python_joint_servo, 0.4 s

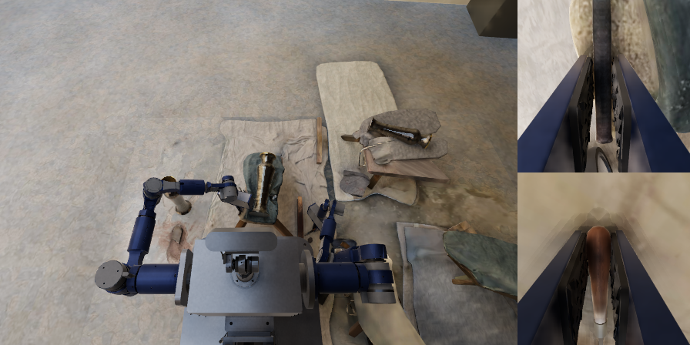R joints -84 97 114 -71 -11 77 40, 365 -348 13, -7 0 -100, -87 -50 6, 11. L joints 2 91 22 -79 -94 62 -59, 394 62 246, 0 -11 -99, -34 -94 10, 9. Camera -120 -44 1502, 50 1 -87, 0 -100 -1
right.servo_j([-1.460, 1.698, 1.990, -1.232, -0.193, 1.348, 0.695])
right.gripper.move(0.011)
left.servo_j([0.036, 1.588, 0.389, -1.371, -1.637, 1.079, -1.034])
left.gripper.move(0.009)

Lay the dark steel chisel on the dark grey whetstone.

right.servo_j([-1.466, 1.704, 1.988, -1.285, -0.194, 1.392, 0.689])
right.gripper.move(0.000)
left.servo_j([0.021, 1.581, 0.382, -1.387, -1.644, 1.088, -1.040])
left.gripper.move(0.000)
